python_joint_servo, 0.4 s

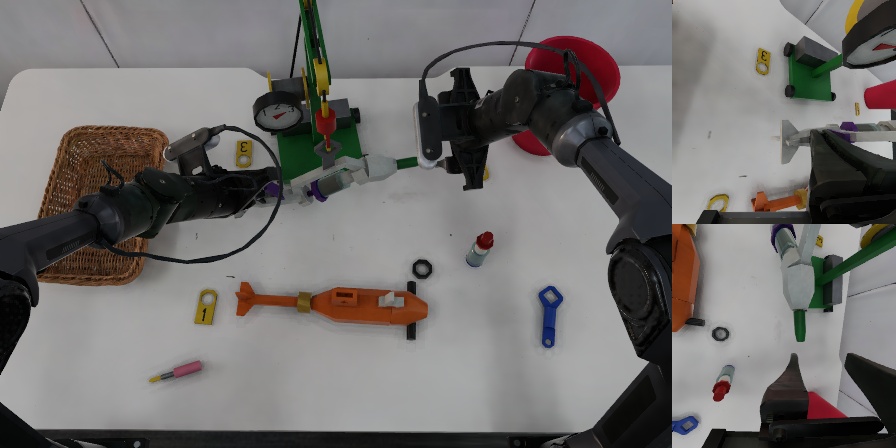R joints 11 107 -80 17 43 -98, 440 -175 186, 35 30 -89, 91 9 39, 61. L joints -21 105 -54 -66 12 27, 389 109 133, 48 -39 -78, 12 -86 50, 6. Camera -8 -24 853, 43 1 -90, -1 -100 -2
right.servo_j([0.188, 1.864, -1.398, 0.296, 0.742, -1.717])
right.gripper.move(0.061)
left.servo_j([-0.370, 1.833, -0.935, -1.158, 0.212, 0.475])
left.gripper.move(0.006)

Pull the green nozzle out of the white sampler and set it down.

right.servo_j([0.245, 1.855, -1.370, 0.365, 0.784, -1.727])
right.gripper.move(0.062)
left.gripper.move(0.000)
